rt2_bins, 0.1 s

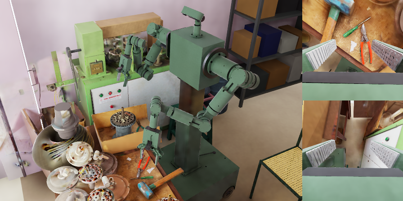R 311 -427 199, 27 0 -96, 1 -100 0, 85. L 521 252 92, 18 7 -98, 48 -88 2, 85. Camera 1213 1297 1374, -46 -68 -56, -83 56 0

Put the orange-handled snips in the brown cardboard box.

0 128 128 128 128 128 128 0 133 120 121 130 125 134 0
